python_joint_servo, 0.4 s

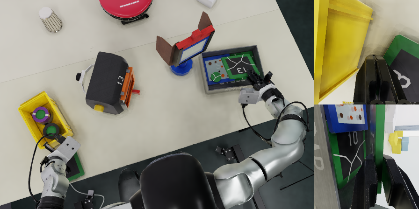R joints -30 -78 71 50 6 -42 -26, 307 -370 73, 90 16 -40, 41 -7 91, 7. L joints 3 74 -16 -11 -12 30 -22, 241 310 14, 50 0 -87, -74 -51 -43, 0. Camera 81 20 955, 23 -7 -97, -28 -96 0
right.servo_j([-0.523, -1.359, 1.242, 0.879, 0.106, -0.741, -0.445])
right.gripper.move(0.007)
left.servo_j([0.056, 1.297, -0.281, -0.196, -0.202, 0.530, -0.380])
left.gripper.move(0.000)

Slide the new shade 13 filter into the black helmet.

right.servo_j([-0.549, -1.265, 1.248, 1.052, 0.067, -0.815, -0.449])
right.gripper.move(0.000)
left.servo_j([0.264, 1.340, -0.196, -0.279, -0.232, 0.480, -0.286])
